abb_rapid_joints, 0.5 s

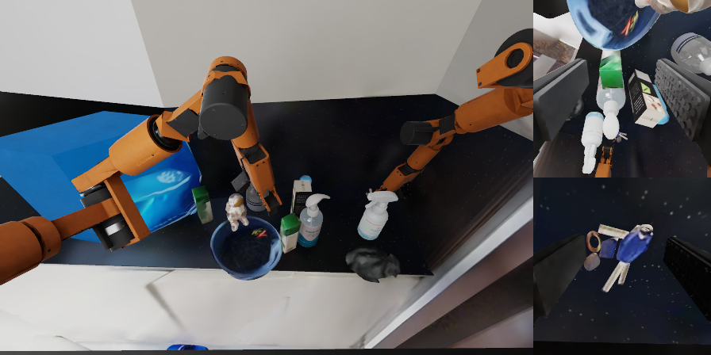R joints 8 93 -87 -59 2 -28 -26, 616 -394 39, 20 7 -98, -45 89 -3, 64. L joints -149 -105 153 -97 -47 115 154, 439 -2 244, 16 -16 -97, 88 47 7, 55. Torso joints 30. Base. Camera 57 1 701, 71 -1 -70, -1 -100 1
T_ROB_R: MoveAbsJ [8.3,93.2,-87.2,-58.9,2.3,-27.6,-25.5], vmax, fine, tool0;
T_ROB_R: g_MoveTo 63.9;
T_ROB_L: MoveAbsJ [-148.7,-104.6,153.3,-97.3,-47.1,115.2,153.5], vmax, fine, tool0;
T_ROB_L: g_MoveTo 54.5;
Set_torso [30.0];
Set_base [0.0,0.0,0.0];

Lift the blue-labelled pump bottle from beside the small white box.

T_ROB_R: MoveAbsJ [9.9,93.1,-87.2,-60.1,2.5,-28.1,-25.6], vmax, fine, tool0;
T_ROB_R: g_MoveTo 47.5;
T_ROB_L: g_MoveTo 56.4;
